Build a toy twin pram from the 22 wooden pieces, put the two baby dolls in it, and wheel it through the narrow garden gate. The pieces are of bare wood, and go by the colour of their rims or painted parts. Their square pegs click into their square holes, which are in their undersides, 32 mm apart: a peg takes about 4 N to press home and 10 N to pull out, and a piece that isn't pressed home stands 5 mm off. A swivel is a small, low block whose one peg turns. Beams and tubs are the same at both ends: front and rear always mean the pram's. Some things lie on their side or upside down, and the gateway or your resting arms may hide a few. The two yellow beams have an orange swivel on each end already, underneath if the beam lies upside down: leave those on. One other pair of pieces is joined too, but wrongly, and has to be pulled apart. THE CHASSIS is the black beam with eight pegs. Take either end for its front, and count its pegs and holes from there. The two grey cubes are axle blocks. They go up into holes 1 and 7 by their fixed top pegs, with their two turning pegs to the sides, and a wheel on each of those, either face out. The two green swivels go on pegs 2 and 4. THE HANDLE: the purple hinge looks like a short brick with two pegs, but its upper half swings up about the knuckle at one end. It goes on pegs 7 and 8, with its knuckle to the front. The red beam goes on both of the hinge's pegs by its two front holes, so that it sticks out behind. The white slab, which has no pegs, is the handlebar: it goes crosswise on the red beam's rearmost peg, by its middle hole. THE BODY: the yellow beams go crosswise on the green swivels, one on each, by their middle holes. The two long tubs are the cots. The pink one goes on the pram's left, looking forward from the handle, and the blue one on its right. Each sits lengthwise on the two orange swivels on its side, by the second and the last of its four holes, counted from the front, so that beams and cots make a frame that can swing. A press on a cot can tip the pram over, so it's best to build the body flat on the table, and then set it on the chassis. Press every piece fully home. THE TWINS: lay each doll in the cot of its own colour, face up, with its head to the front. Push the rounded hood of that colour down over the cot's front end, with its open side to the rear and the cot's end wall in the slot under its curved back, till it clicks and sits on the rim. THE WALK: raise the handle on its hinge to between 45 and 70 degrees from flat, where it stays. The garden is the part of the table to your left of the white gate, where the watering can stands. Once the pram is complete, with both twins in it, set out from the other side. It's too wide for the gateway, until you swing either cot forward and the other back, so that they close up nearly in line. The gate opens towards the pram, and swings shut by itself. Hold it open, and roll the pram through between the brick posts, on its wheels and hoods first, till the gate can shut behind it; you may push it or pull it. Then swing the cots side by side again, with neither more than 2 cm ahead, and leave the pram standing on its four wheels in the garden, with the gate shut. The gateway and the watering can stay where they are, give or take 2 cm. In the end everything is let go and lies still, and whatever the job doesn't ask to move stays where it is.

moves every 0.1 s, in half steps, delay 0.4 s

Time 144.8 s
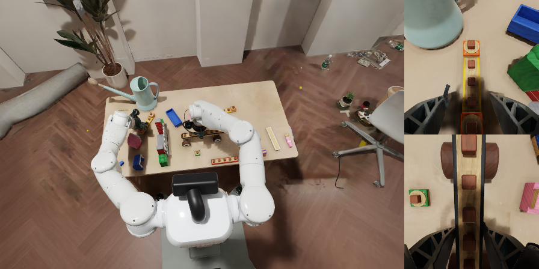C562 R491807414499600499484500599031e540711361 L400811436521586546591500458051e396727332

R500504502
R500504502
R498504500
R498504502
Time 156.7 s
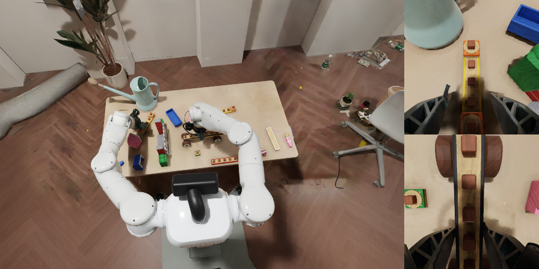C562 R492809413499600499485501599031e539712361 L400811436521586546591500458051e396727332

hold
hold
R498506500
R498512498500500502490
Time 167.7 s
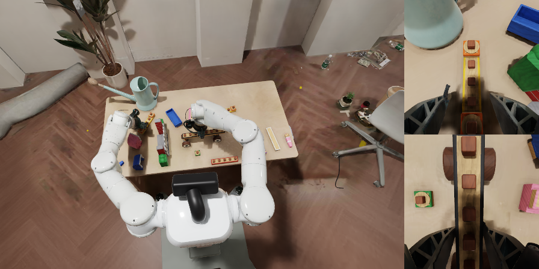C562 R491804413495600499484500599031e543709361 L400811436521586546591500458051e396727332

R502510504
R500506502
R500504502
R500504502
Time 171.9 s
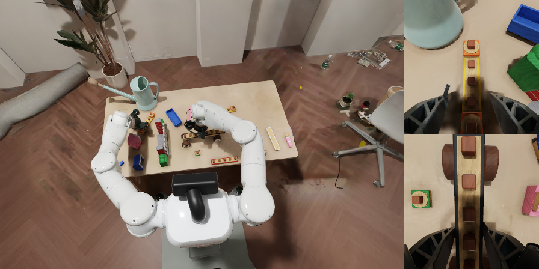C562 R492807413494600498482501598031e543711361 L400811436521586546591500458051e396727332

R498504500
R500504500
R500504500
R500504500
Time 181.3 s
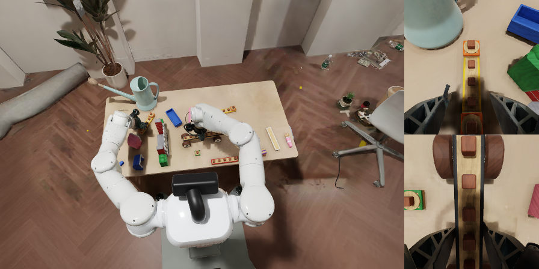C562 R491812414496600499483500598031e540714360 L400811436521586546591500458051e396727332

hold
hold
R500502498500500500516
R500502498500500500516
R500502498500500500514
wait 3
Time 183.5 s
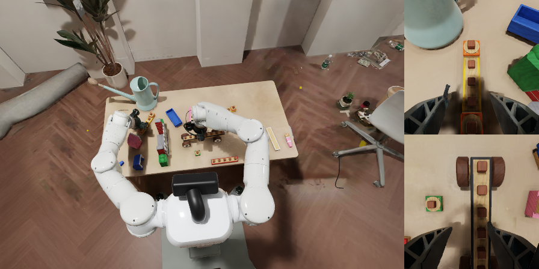C562 R489802406488599498483500599046e550708360 L400811436521586546591500458051e396727332

R493524455495500508500
R490520465497500508500
R496512478
R499514490498500504505
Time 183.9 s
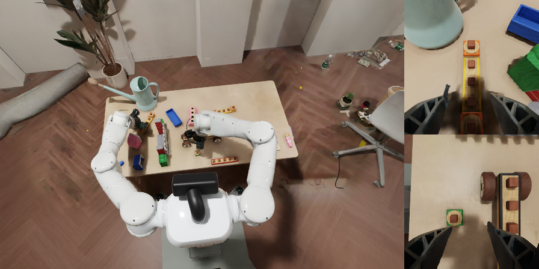C562 R487806395481598497483500599046e559711359 L400811436521586546591500458051e396727332

R498516498500500504505
R500518502
R500516500
R500516502500500502500
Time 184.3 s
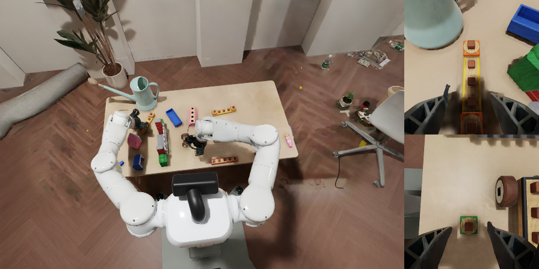C562 R485809390477597496483500599048e562715357 L400811436521586546591500458051e396727332

R500518500
R502518502
R500510502
R498504502
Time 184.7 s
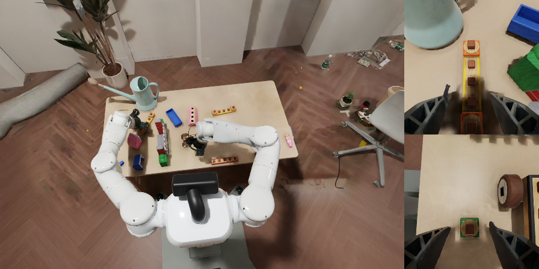C562 R485813390475597496483500599051e563717357 L400811436521586546591500458051e396727332

hold
hold
hold
hold
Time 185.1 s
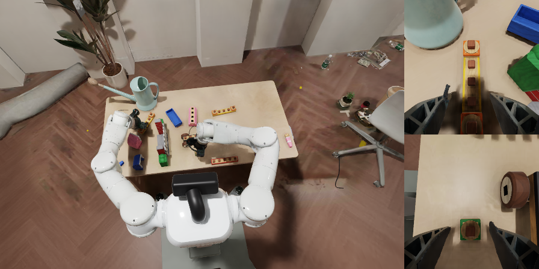C562 R486815390475597495483500599051e562718357 L400811436521586546591500458051e396727332

hold
R502512500500500502500
R502524502
R504528500
R502522500
R500518498
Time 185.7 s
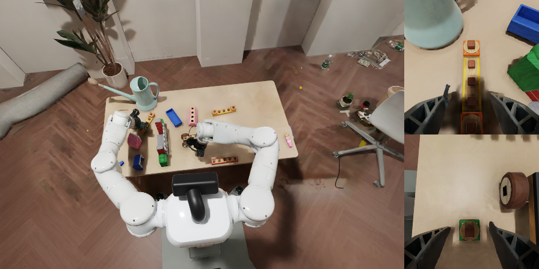C562 R485815390474597496483500599051e562719357 L400811436521586546591500458051e396727332

R500514500
R500514498
R500516500
R500514498
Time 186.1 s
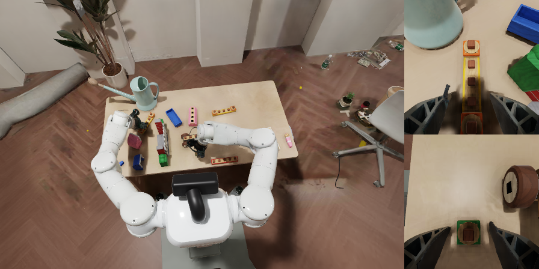C562 R486820390474596496483500599051e561721357 L400811436521586546591500458051e396727332

R500508500498498500460
R500502500500498500460
R500500500500500500462
R500500498500500500470
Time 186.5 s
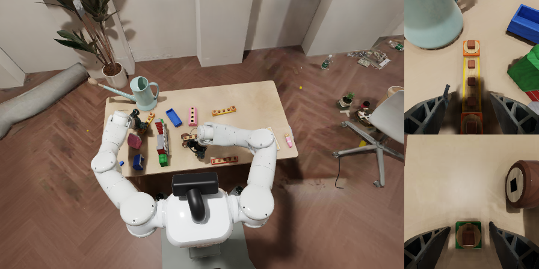C562 R486823390474597496483500599051e560722357 L400811436521586546591500458051e396727332

R500500498500500500470
R500500498500500500470
hold
hold
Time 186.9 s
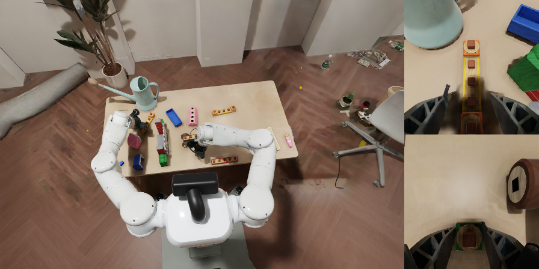C562 R485823390474596495482500598031e560722357 L400811436521586546591500458051e396727332

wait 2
R500468502
R498436504
R483416537
R471416562
R462418579
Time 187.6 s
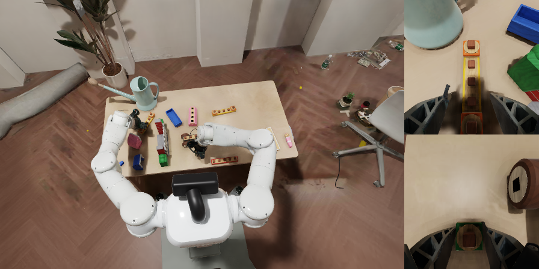C562 R486822390475597495482501598031e560721357 L400811436521586546591500458051e396727332

R460420579
R465446568
R472470554
R479486539
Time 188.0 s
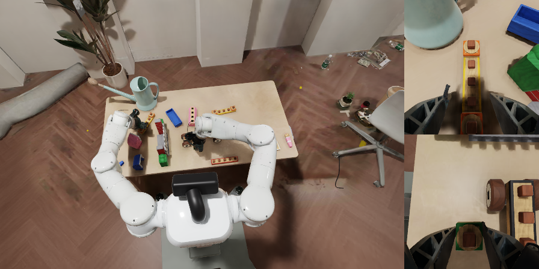C562 R482806398474597494482501598031e556714359 L400811436521586546591500458051e396727332

R488490527e472510502
R493506512e486516499
R494518502
R498520500
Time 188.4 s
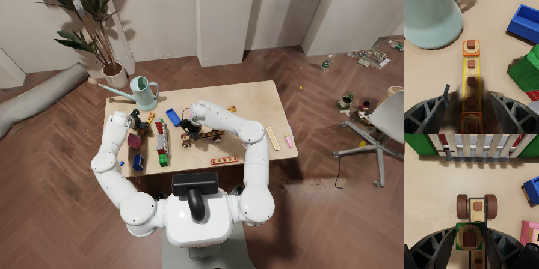C562 R476799409474596495483500598031e548712360 L400811436521586546591500458051e396727332

R500516502
R500516500
R500516500
R498516500
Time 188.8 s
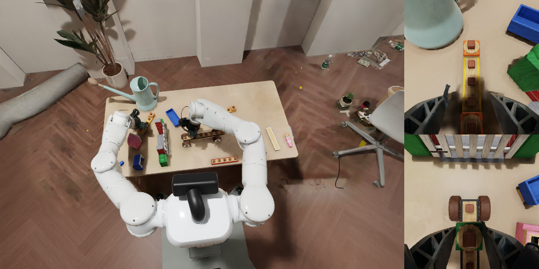C562 R476800411474596495483500598031e545714360 L400811436521586546591500458051e396727332

R500510502
R500504502
R500502502
hold
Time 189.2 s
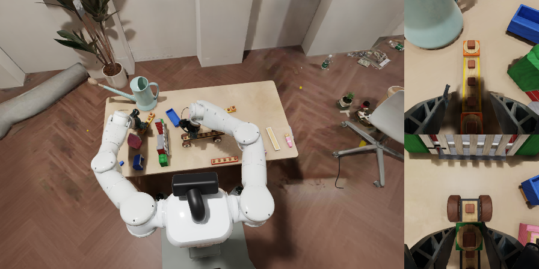C562 R476803411474596495483500598031e544715360 L400811436521586546591500458051e396727332

hold
hold
hold
hold
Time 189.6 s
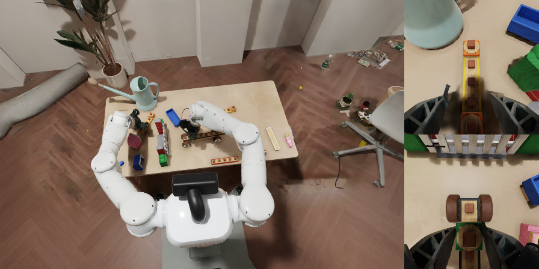C562 R476804411474596495483500598031e544716360 L400811436521586546591500458051e396727332

R500502500498500502490
R500506498498500504490
R500506498
R500504498
R498502500
R498502500
R498504500
hold
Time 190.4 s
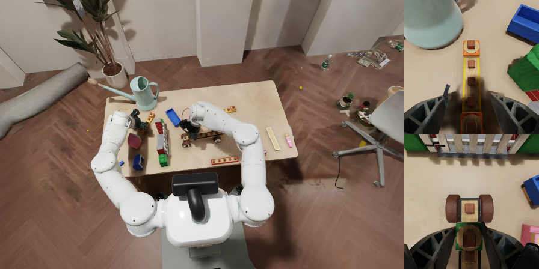C562 R476805411473596495482501598031e544717360 L400811436521586546591500458051e396727332

R498502500
R500502500
R500504500
R500506498
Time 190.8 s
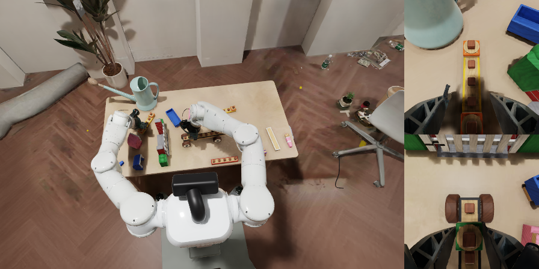C562 R476806411473596495482501598031e544717360 L400811436521586546591500458051e396727332

R500506498
R498506498
R498504500
R500502500
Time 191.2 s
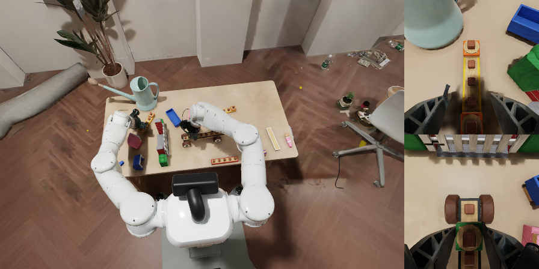C562 R476806411473596495482501598031e544717360 L400811436521586546591500458051e396727332

hold
hold
R500502498
R502504496
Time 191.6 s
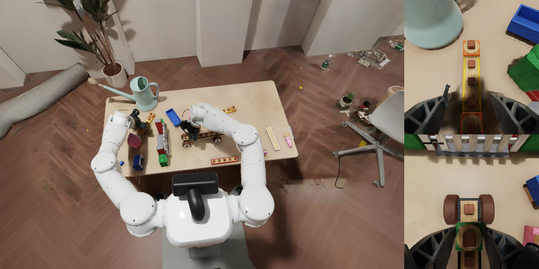C562 R475807411473596495483501598031e543718360 L400811436521586546591500458051e396727332

R502506496
R500508498
R500508498
R500510496
R502510496
R502510496
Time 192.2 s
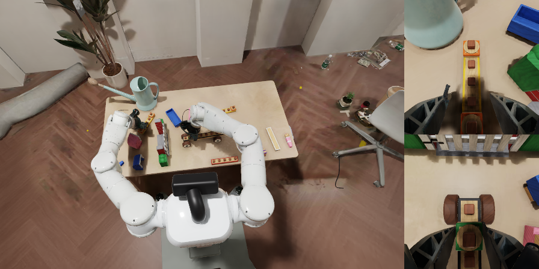C562 R476808411472596495483500598031e543718360 L400811436521586546591500458051e396727332

R502508496
R502512494
R502512494
R500500500
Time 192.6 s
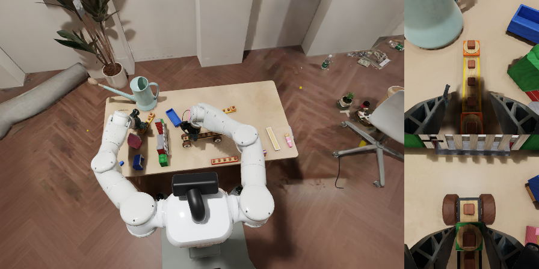C562 R476808411472596495482500598031e543719360 L400811436521586546591500458051e396727332

hold
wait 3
R500502500500500500516
R500502500500500500516
R500502500500500500514
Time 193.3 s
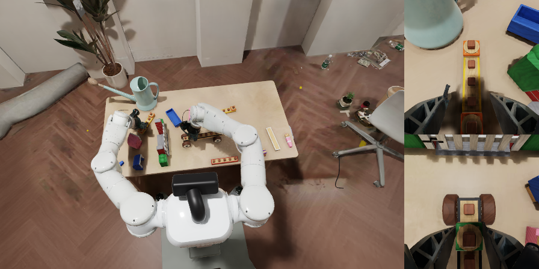C562 R475808411472596495482501598031e543719360 L400811436521586546591500458051e396727332

hold
hold
hold
hold
hold
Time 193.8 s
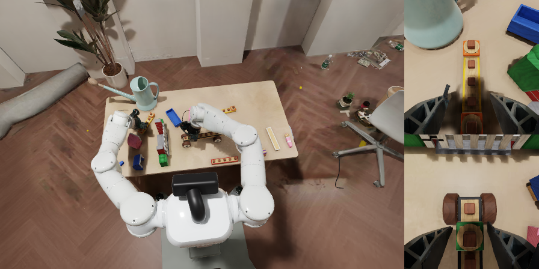C562 R476809410472596494482501598045e543718360 L400811436521586546591500458051e396727332

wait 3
R500468500
R500436500502502500500
R521430510504516502500
R547444517506530504500
R569476523504534504500
R571498523502530504500
R561510516502522502500
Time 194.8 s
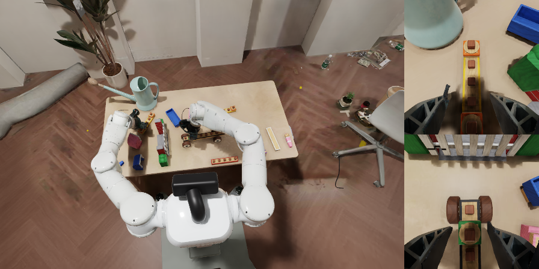C562 R476800411472596497487499599045e548715360 L400811436521586546591500458051e396727332

R559510516502522504500
R565508519502526506500
R563508517502524504500
R561508514500524504495
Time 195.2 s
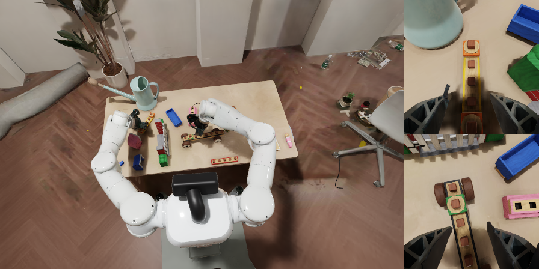C562 R489797416470595506508496600045e560714358 L400811436521586546591500458051e396727332

R563506517502526506495
R561506516502522506500
R561508514500522506500
R565510519501526508500
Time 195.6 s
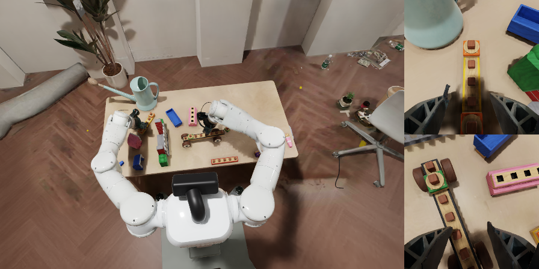C562 R500798420468594513524494597044e569716354 L400811436521586546591500458051e396727332

R561510516502524506500
R559518514499522508500
R561520518501524510500
R563522517501524508500
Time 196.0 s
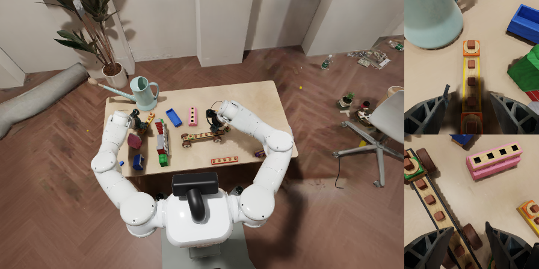C562 R513799425467592521541494591041e577718350 L400811436521586546591500458051e396727332

R553528512499522508500
R543532511499520508500
R541532511500518506500
R534526506500514506500
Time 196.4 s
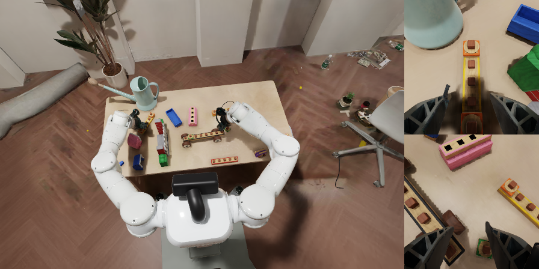C562 R524802429465590528555495583041e582722346 L400811436521586546591500458051e396727332

R522516504500508504500
R512518499500506502500
R504520500500506502500
R502522496500506502500
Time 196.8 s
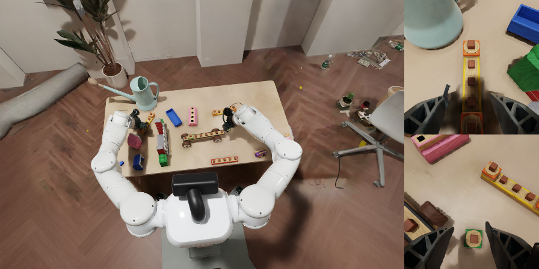C562 R531807432464588533565498576041e584725344 L400811436521586546591500458051e396727332

R500518498500504502500
R498516496498504504500
R500516498
R502518500500504502500
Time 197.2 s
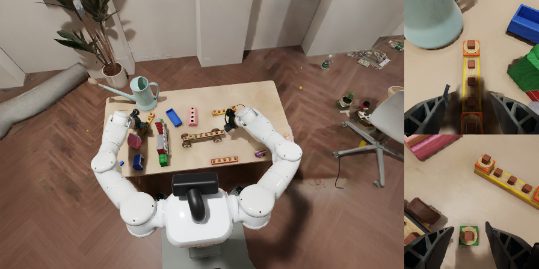C562 R533811432465587535568498573041e584727343 L400811436521586546591500458051e396727332

R500512498
R498506496
hold
hold
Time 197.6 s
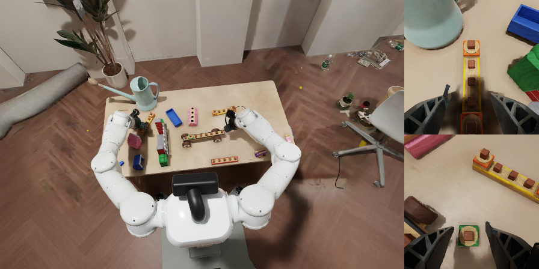C562 R533814432464586535570499572041e584728343 L400811436521586546591500458051e396727332

hold
R498514498
R500526498
R500530498500502500500
R502526496
R500520498
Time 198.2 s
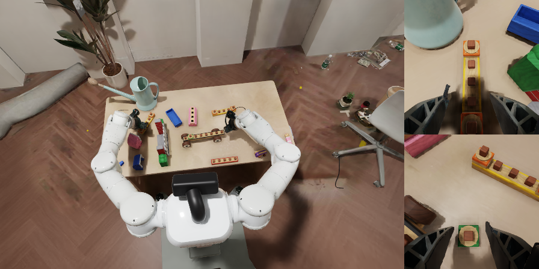C562 R533815432464586536570500571041e584729343 L400811436521586546591500458051e396727332

R502516500
R500516500
R500518498
R500516498
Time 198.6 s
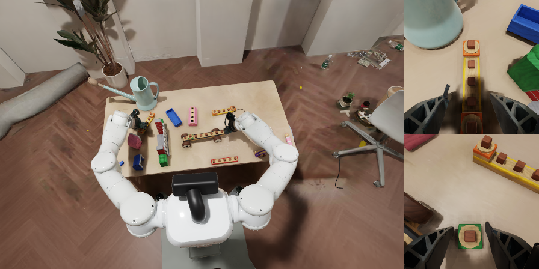C562 R533820432464586536571500571041e582731343 L400811436521586546591500458051e396727332

R502510498498500500460
R502504500498500500460
R502502500500500500470
R502502500500500498470
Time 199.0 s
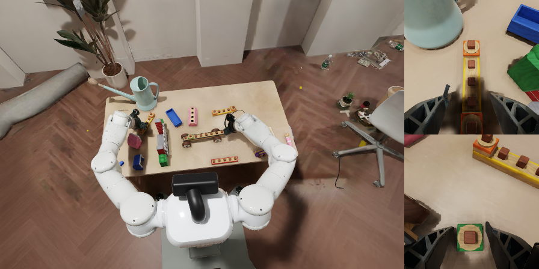C562 R532822432464586536571500571041e581732343 L400811436521586546591500458051e396727332

R502502498500500498470
hold
hold
hold
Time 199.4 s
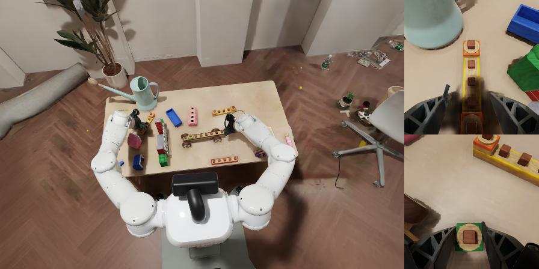C562 R532823432464586536571500571031e581733343 L400811436521586546591500458051e396727332

hold
R502466498
R500430498
R492410505502490500490
R486410505500480498490
R472432496500470496490
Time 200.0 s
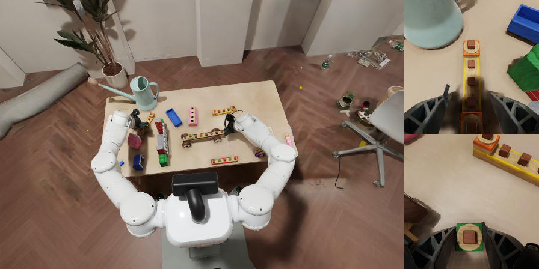C562 R533822431465587534571500571031e582731343 L400811436521586546591500458051e396727332

R457446491500464496490
R445462484498462496490
R439466486500462498490
R439472486500462500490e474490520
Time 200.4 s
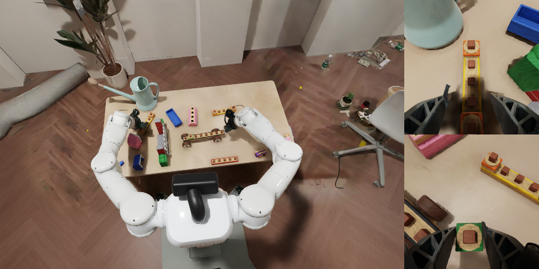C562 R530807430462588529561500579031e584725344 L400811436521586546591500458051e396727332

R441476484500462500490
R437478481502462502490
R437482481502462502490
R437482481500462504490
